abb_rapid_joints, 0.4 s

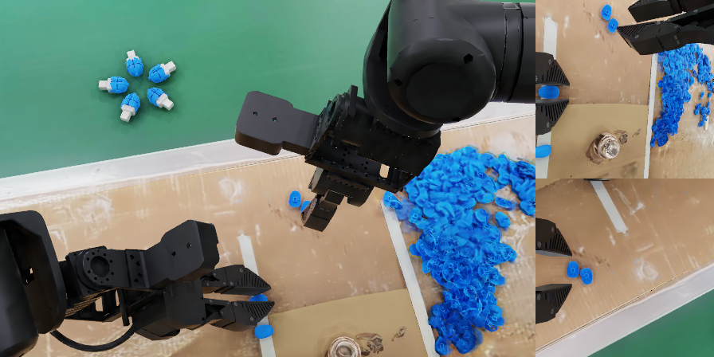R joints -87 -38 95 -107 -107 69 -23, 383 -78 46, 6 14 -99, 89 -45 -1, 34. L joints -79 61 -108 -128 54 29 -16, 278 19 30, -2 -66 -75, -100 -4 6, 16. Camera 151 31 768, 35 -7 -93, -19 -98 0
T_ROB_R: MoveAbsJ [-87.2,-38.0,95.5,-107.1,-107.5,69.1,-23.0], vmax, fine, tool0;
T_ROB_R: g_MoveTo 33.8;
T_ROB_L: MoveAbsJ [-78.6,60.9,-108.3,-128.0,54.4,28.5,-16.5], vmax, fine, tool0;
T_ROB_L: g_MoveTo 15.6;

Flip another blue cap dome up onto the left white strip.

T_ROB_R: MoveAbsJ [-89.3,-28.4,98.7,-96.0,-113.5,74.6,-25.6], vmax, fine, tool0;
T_ROB_R: g_MoveTo 33.3;
T_ROB_L: MoveAbsJ [-78.8,59.7,-109.4,-129.2,51.2,29.9,-14.4], vmax, fine, tool0;
T_ROB_L: g_MoveTo 8.9;
